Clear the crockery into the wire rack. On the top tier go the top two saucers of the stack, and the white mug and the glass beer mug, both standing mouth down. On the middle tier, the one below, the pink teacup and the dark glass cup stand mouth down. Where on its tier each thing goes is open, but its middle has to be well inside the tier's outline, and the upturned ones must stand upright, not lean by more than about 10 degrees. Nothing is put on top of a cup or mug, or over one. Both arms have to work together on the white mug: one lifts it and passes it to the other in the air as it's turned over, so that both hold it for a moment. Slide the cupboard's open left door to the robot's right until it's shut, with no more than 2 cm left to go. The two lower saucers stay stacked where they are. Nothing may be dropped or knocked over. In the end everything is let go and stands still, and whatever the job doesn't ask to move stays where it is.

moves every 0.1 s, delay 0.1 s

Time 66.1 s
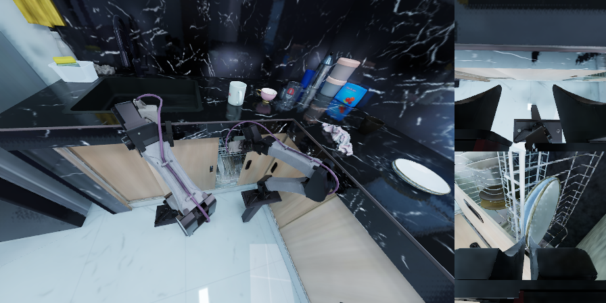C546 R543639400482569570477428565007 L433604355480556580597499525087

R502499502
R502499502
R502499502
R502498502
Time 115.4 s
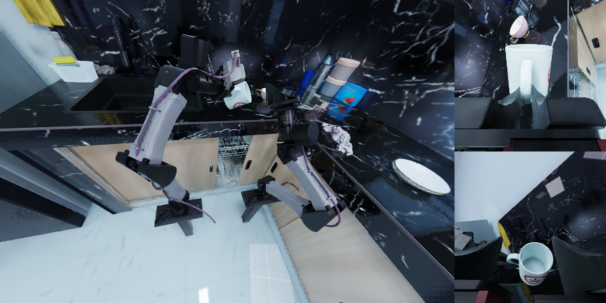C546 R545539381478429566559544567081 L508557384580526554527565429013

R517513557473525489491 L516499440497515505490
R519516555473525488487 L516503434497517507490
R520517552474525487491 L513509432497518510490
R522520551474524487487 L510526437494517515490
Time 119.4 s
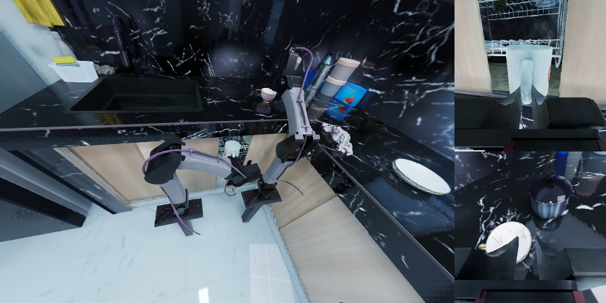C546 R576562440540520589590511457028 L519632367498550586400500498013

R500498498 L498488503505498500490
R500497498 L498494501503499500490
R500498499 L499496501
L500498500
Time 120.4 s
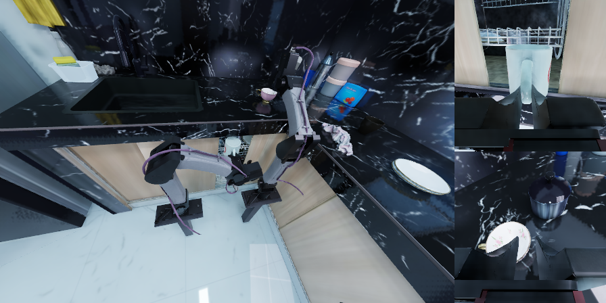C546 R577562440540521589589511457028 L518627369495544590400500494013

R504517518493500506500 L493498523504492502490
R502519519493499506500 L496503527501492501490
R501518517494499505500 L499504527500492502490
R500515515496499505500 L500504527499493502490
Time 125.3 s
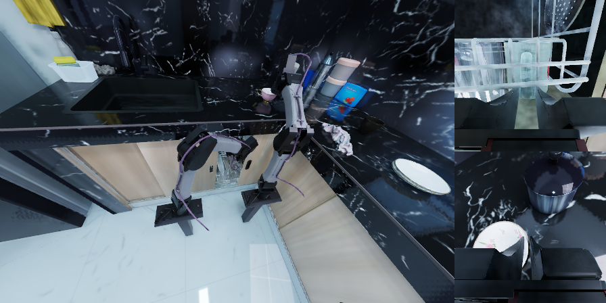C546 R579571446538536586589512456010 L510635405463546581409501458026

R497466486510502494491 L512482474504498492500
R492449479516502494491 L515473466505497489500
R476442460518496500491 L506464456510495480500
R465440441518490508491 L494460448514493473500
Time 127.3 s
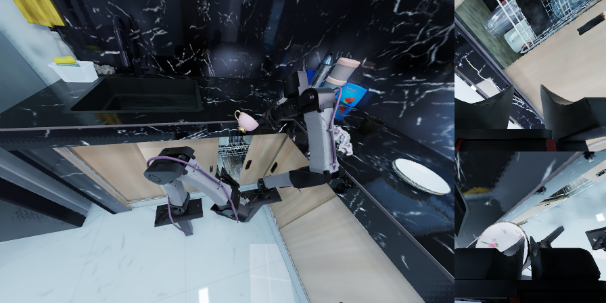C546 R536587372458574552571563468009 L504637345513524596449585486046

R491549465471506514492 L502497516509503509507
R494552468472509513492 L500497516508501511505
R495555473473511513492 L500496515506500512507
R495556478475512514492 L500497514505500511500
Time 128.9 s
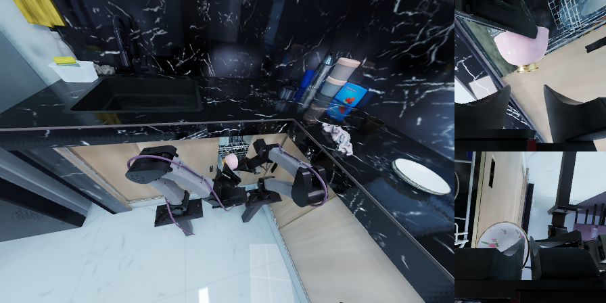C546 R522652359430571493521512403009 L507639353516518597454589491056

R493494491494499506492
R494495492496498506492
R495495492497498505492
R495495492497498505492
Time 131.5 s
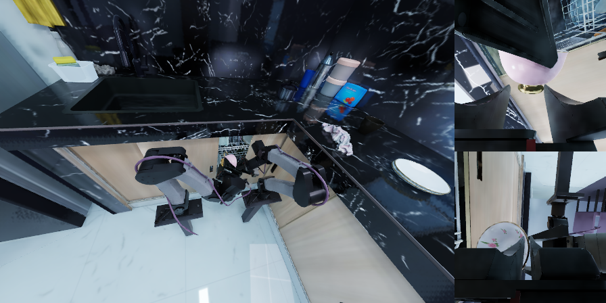C546 R520650356425565489520506402009 L507637361509510599463593494056

L501509500498504505500
L501509500498504504500
L501509500498504504500
L501509500498504503500
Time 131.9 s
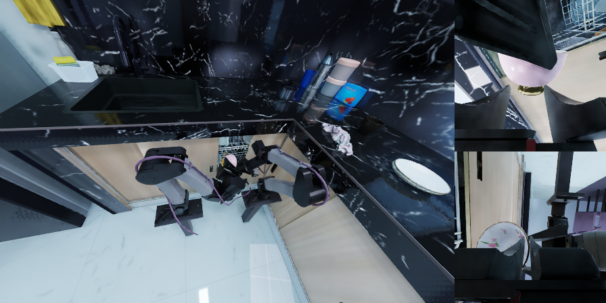C546 R520651356425565489520506402009 L508638361510511599461592494056

L500507500499503503500
L500505500
L500503500
hold
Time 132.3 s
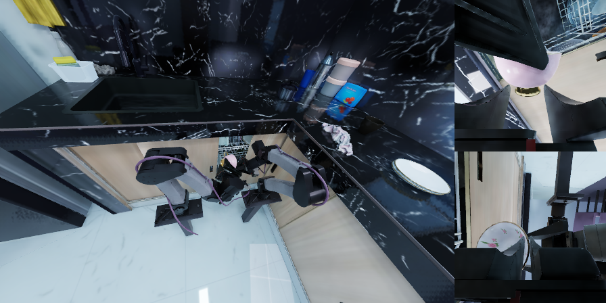C546 R520651356426566489520506402009 L508639361513512599459591494056

hold
hold
L499500500500499499460
L499500500500499499460
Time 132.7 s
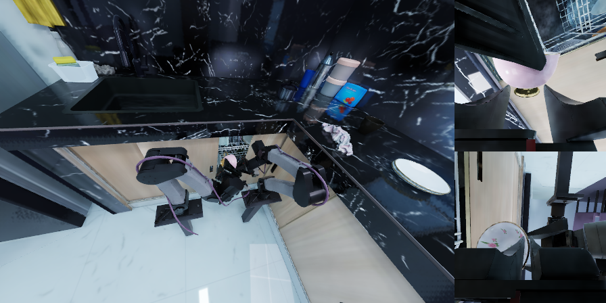C546 R520651356425566489520506402009 L508640361513512598459591494042

L500499500500500499460
L499499500500500500460
L499499500500500500460
hold
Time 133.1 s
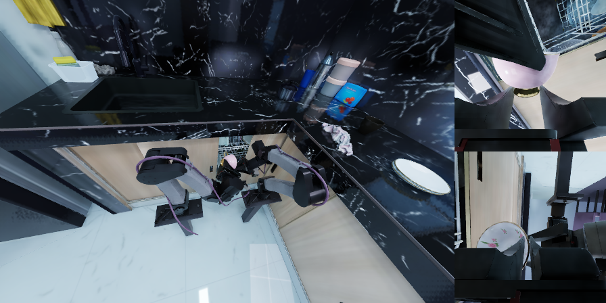C546 R520651356425566489520506402009 L508640361513512598459591494042

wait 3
R500500500501499500520
R499499501503498501520
R504500503505497501515
R510502506507496500500 L500498500
R518503510507497499500 L500498500
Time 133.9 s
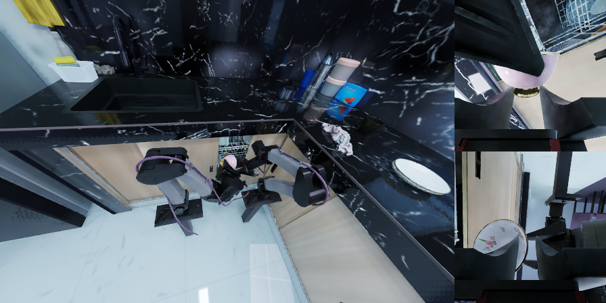C546 R520651355425565488523508403028 L507640361513513598458590494042

R524503515509496499500 L500498500
R530499519510496500500 L502499500500500498490
R534498521511496500500 L504500500499501497490
R533489528519497501500 L508515504493507495490
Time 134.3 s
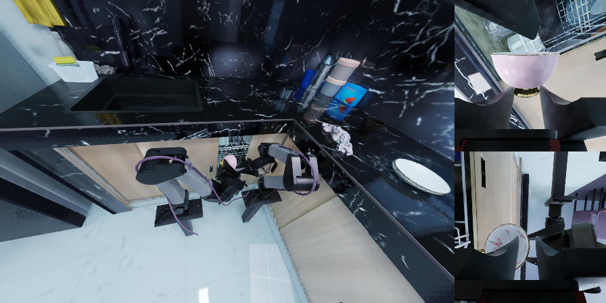C546 R528652358425565486521504402028 L507640361513513598458591494042

R530482535526498500500 L512529507487512492490
R523474530532499496500 L513545515480515490490
R517470520532500493500 L515555520475516490490
R513465508531499489500 L515555535475511495490
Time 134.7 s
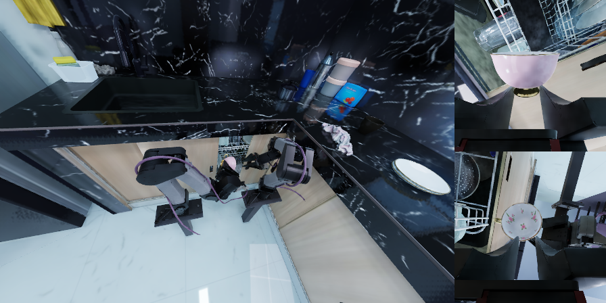C546 R536645367424565504520529406028 L508650367522526594463591483042

R513462504530499485500 L516554547476507499490
R515461501528499481500 L519545555486501508490
R517462499527500478500 L527532558495498513490
R521462502525500475506 L528522548504498522490
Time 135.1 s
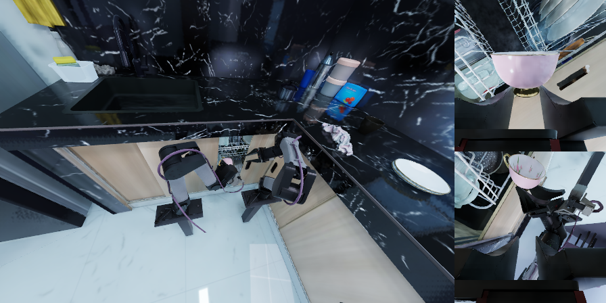C546 R538630366433571523528553420028 L508668384515546587457583464042

R524461505523499473506 L521515538509497527490
R528460511521500472509 L513506529512495529490
R532460514520500471505 L505499526514492531490
R537460518518502470508 L495492526514488530490
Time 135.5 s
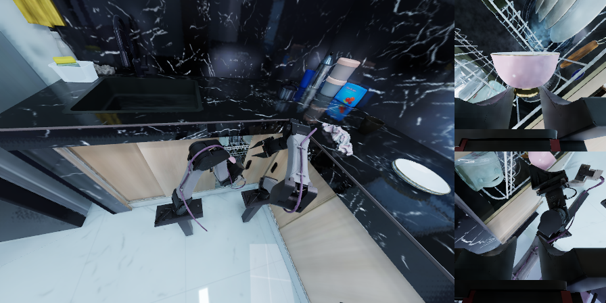C546 R543617367448576540542563435037 L513674393504543590439573468042

R542460522517503470505 L489488527513484529490
R547461523515506469508 L483486526512480526490
R551460522515508469506 L482487525512477522490
R556460520514510469509 L485491521509479518490
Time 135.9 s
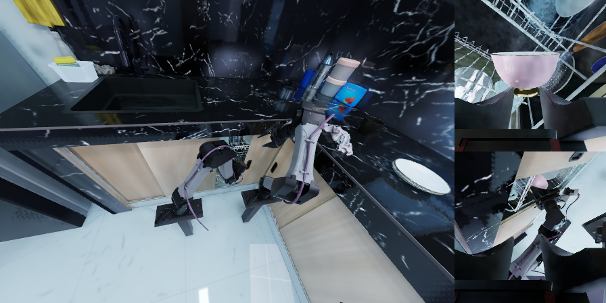C546 R555600374472577558560561448048 L510671403478528594425557466042

R558459517513512469506 L488495517507481515490
R560459514512513469508 L493498510504487510490
R561458511511515470505 L498501505502493506490
R562459507510516470508 L500502501501496503490
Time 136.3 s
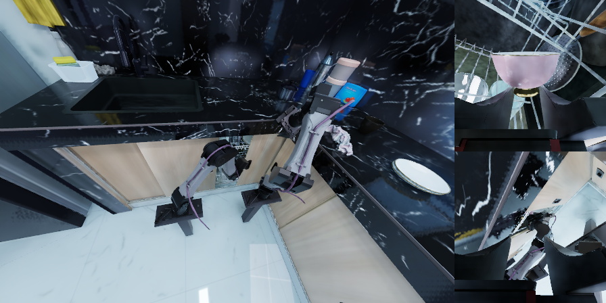C546 R568588380497571570569552450057 L507670407464521591425551459042

R562459505509517471506 L501502501501497502490
R565460502507518471508 L502502501501498502490
R567461499506520472505 L502502501
R572463497505521473508 L502502501
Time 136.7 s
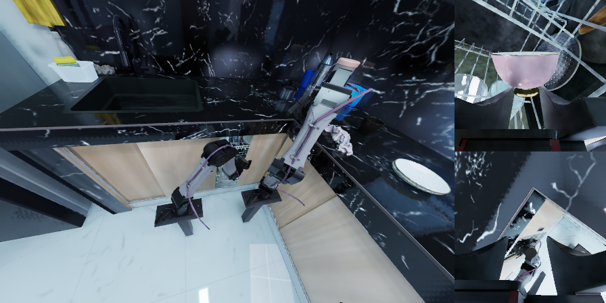C546 R588573383530558576573538443068 L507670407463520590424550458042

R574465495504521474506 L501502501
R577468493502521475509
R578472492500521477506
R580477491499521479508
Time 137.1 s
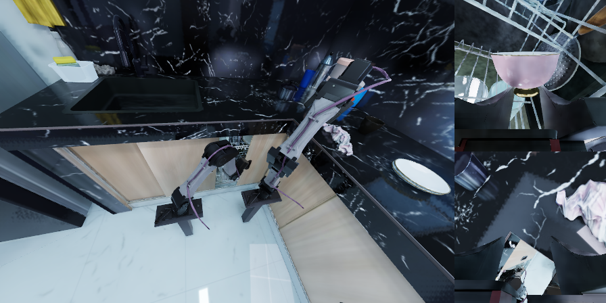C546 R613563385557542571568523431079 L507670407461519590424549457042

R580479489499521481505
R579483486498521482505
R581491486497520485500
R583497485497520487500
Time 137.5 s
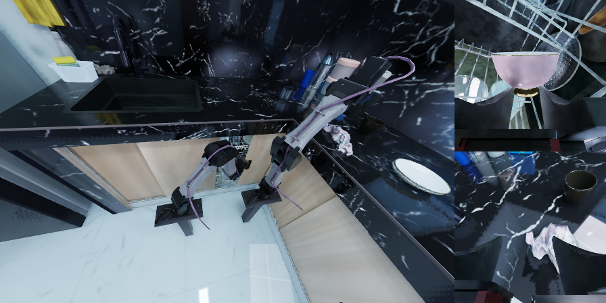C546 R634556385574527562561512422085 L507670407461519590424549457042

R584501485497519488500
R581504486498518489500
R577506487499516490500
R568509490500514492500
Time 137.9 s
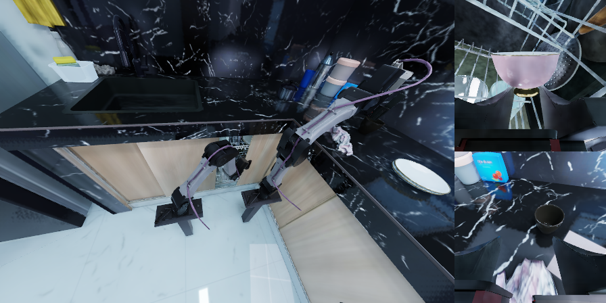C546 R664554385586512549549503413086 L507670407461519590424549457042

R561512492500512494500
R550514496500510496500
R542514497501508498500
R528511494501507499500
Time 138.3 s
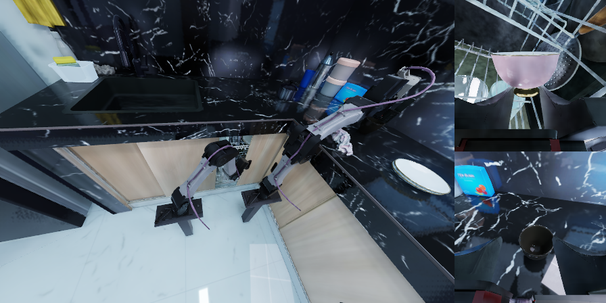C546 R679557388589505545545500411086 L507670407461519590424549457042

R518506490501507500500
R511502487501507500500
R510500487501507500500
R510500487501507500500
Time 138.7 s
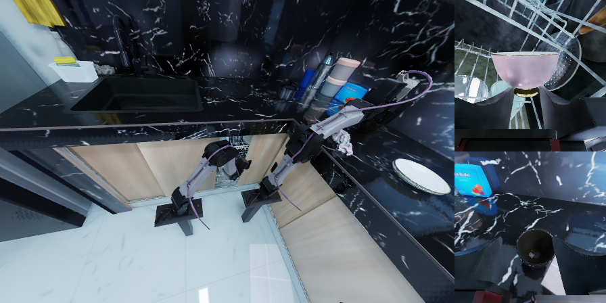C546 R681558389589506545545500411086 L507670407461519590424549457042

R510499487501507500500
R508499489501505500500
R505498494501503499500
R501495497
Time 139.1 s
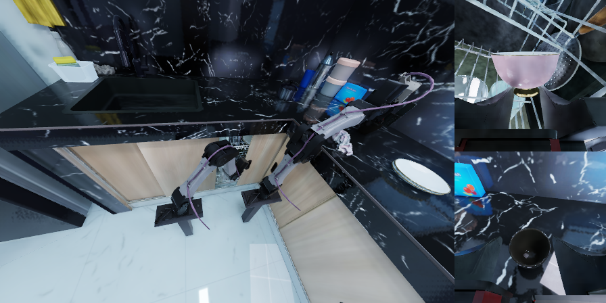C546 R684560386591506541541500409086 L507670407461519590424549457042

R499496499
R499497500
R499497500
R499497500
R499497500
R499497500
R499497500
R499498501
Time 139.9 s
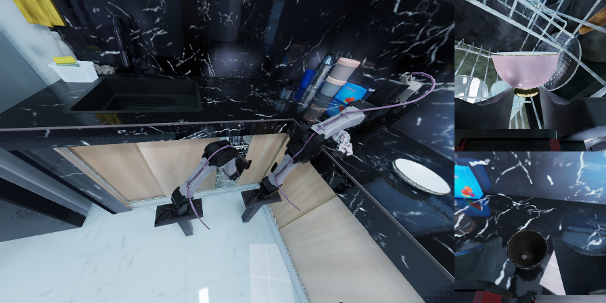C546 R684559385592505540540500408086 L507670407461519590424549457042

R499499501
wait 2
R505502503 L495494506502494503490
R511505505 L489487512504488505490
R514510506499500503500 L486487518507485503490
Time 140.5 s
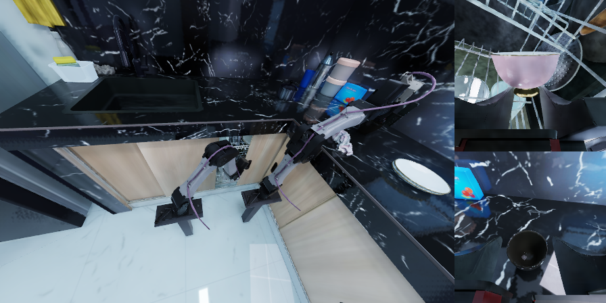C546 R685558386592504540540500408086 L508670409459518589425550456042

R514517506497500507500 L483490519509484500490
R510520504496500510500 L487495515510488496490
R506518502496500510500 L492497510510492493490
R502517500496500509500 L497498507510495491490
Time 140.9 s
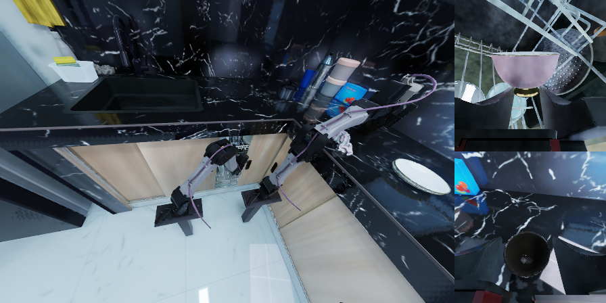C546 R688563387591514539540500408086 L505668415449510586434560454042

R499517500496500509500 L499499506511497490490
R499514499497500507500 L500501507511498488490
R501511500498500505500 L501504508510500489490
R502508501499500503500 L504505511510503487490
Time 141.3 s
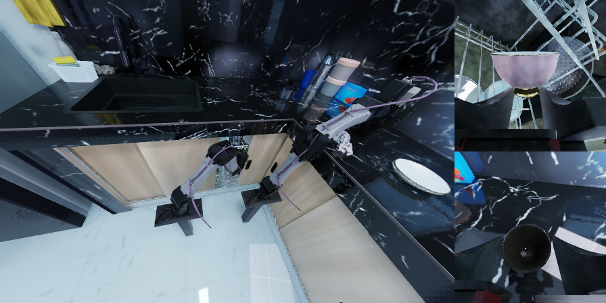C546 R687567387589522539540500408086 L507668417450506586445575463042

R502507501 L507506515511507486490
R502507501 L515508520510514487490
R502507501 L522509524508519488490
R502507501 L523510523500518498490
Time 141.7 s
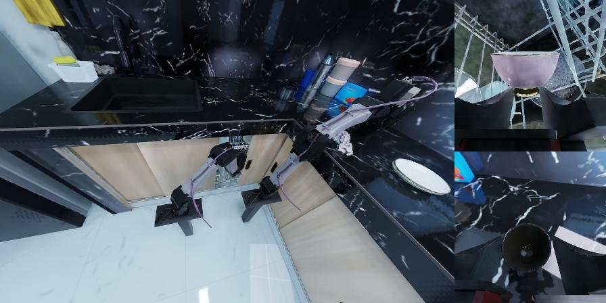C546 R687567387589523539540501408086 L510670421457502590456587478042

R502507501 L521508521495516504490
R502507501 L513507516491510508490
R502505501 L505508513489506510490
R501503500 L501506509490504509490
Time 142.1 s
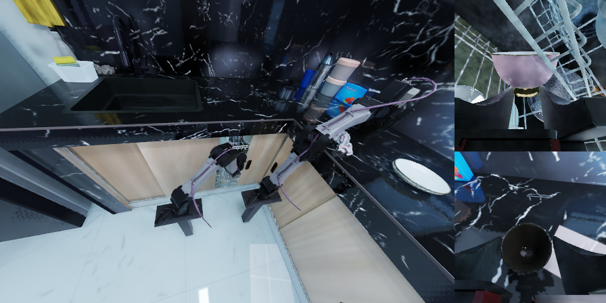C546 R688568387589524539540501408086 L514674425467507594447581476042

L501503507492503507490
L504500503493503506490
L507499500494503505490
L506497500496503503490
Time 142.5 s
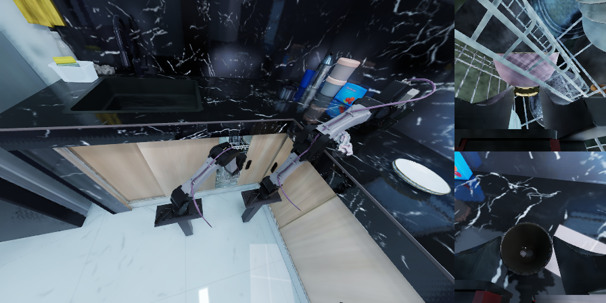C546 R688568387589524539540501408086 L513678426467514594439572468042

L504496501498502501490
L503496500
L503496500
L503496500
L503497500
